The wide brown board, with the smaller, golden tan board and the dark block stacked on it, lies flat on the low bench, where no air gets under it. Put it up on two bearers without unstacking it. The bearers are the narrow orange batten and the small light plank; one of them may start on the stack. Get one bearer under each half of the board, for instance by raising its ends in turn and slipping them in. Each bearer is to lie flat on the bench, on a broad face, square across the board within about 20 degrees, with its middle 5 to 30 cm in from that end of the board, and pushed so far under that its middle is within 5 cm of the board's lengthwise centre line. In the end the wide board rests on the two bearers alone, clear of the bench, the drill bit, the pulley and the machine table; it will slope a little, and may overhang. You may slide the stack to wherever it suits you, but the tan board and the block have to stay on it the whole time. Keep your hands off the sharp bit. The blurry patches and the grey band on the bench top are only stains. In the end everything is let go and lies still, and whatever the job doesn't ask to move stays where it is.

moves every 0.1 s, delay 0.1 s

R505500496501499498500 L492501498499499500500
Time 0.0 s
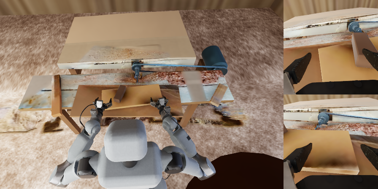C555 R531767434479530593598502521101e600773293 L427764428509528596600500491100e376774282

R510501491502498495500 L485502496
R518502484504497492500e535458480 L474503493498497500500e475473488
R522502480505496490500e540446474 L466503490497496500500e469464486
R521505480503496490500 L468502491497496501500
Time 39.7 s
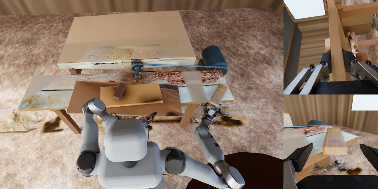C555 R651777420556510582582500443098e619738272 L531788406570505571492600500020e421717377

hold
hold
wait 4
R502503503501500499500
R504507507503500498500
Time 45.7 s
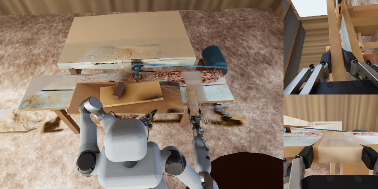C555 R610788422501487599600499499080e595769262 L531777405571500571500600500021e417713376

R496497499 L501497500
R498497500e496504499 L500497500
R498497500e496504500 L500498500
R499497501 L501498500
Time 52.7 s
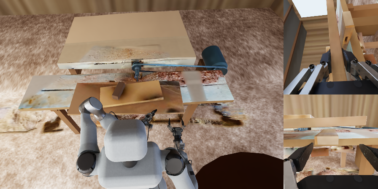C555 R569787394500493600600500500097e577760234 L531778406571499571500600501021e417714376

R509503482497500499500e493484485 L499512500
R507501485e489489487 L499512500499500501490
R506502489 L499513500
R503503496 L499512500499500502490
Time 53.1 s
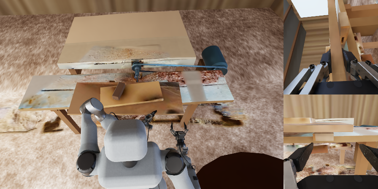C555 R573787387500495600600500500097e576753229 L531781405571500571500600501020e418716376

R501503499 L499512500
R501503499e491502497 L498513500
R501502499e490503497 L498512500
R502503499 L498510500498499502490
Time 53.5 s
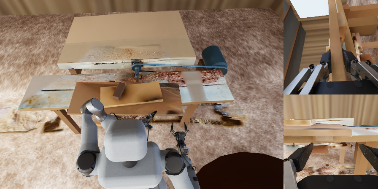C555 R573787386500495600600500500097e574753228 L531783405571500570499600501021e418717376

R501503500 L498509500498499502540
R500503500 L498509501498499502540
R500503499 L498510501498500502537
R501503499 L495518501496499503518
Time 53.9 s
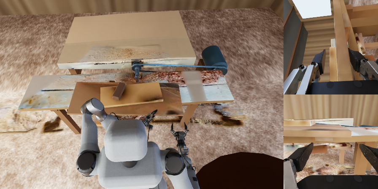C555 R573786386500495600600500500097e573754228 L532780405572497570501600504051e418717376

R501503499 L492523501495498504505
R501503499 L492523501495498504500
R500503499 L492524501495498504500
R500503499 L492524502495498505500
R501503499 L492524501495498505500
R501503499 L491523498496498504506
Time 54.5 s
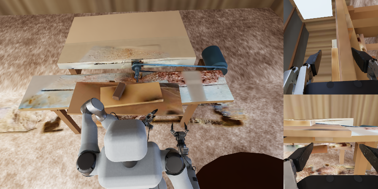C555 R573786386500495600600499500097e573754228 L533779405572496569502600504061e418717376

R500503499 L489523495495499504506
R500503499 L485524488495501505510
R501503499 L482522484495502505507
R501503499 L480522480494502505510
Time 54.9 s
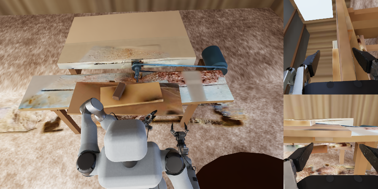C555 R573786386500495600600499500097e573754228 L531778402574495567502600505070e417716376

R500503500 L481521479494502506507
R500503500 L484521485494501506500
R501503499 L486521489494501505500
R501502499 L486521490495501505500e488500497
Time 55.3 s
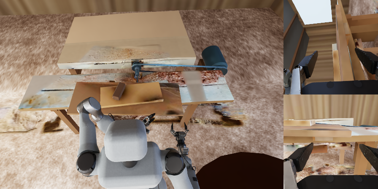C555 R573787386500495600600499500097e573754228 L527778394577497563501600503077e414713376

R500502499e495501498 L486521490495501506500e488501497
R500503499e495501498 L486522493494500506500
R501502500 L488521494494499505500
L489522497495499505500
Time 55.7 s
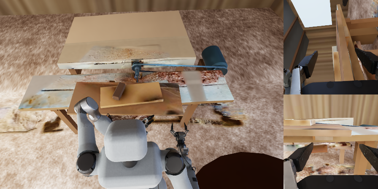C555 R573787386500495600600500500097e572754227 L525777390580498560500600502077e411711375

L490522496495499505500
R501502500 L489522496495499505500
R501502500 L489521494495499505500
L489522497495499506500
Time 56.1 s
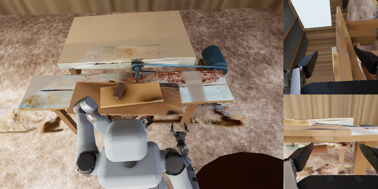C555 R573787386500495600600500500097e572754227 L524777388581499559500600501077e410710374

L491522500495499505500
L492522502496498505500e495505498
L492523502496497505500e495507498
L492523502495497505500
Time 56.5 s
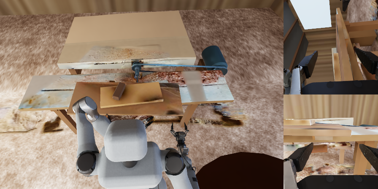C555 R573787386500496600600499500097e572754227 L524777387581499558500600501077e409710374

L492523502495498505500
L492523502495498505500
L492523503496498505500
L491523502496498505500
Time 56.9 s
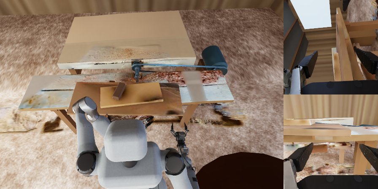C555 R573787386500496600600499500097e572754227 L524777387581499558500600501077e409710374

L492523502495498505500
L492523502495497505500
L492523502496497505500
L492523502496498505500
L492523502495498505500
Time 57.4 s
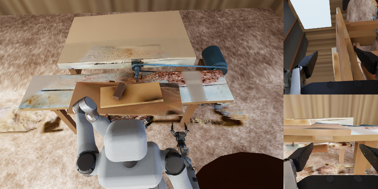C555 R573787386500496600600499500097e572754227 L524777387581499558500600501077e409710374

L500500500500500500500
hold
L497511502498499503500
L494522502496498505500
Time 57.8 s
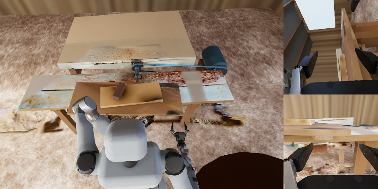C555 R573787386500496600600499500097e572754227 L525771387582494557504600505077e409709374

L493522502495498505500
L493523502495498505500
L493523502495498505500
L493523503496498505500
L493523503496498505500
L493523502496498505500
L493523502495498505500
L493523503495497505500
L493523503496497505500
L493523503496498505500
L493523502495498505500
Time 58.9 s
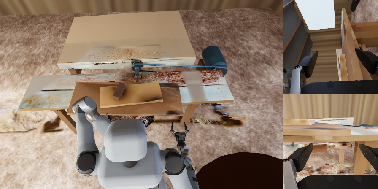C555 R573787386500496600600499500097e572754227 L526771386582494557504600505077e409709374

L493523503495498505500
L493523503495498505500
L493522503496498505500
L493523503496497505500
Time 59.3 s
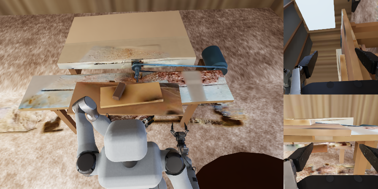C555 R573787386500496600600499500097e572754227 L526771386582494556504600505077e409709374

done
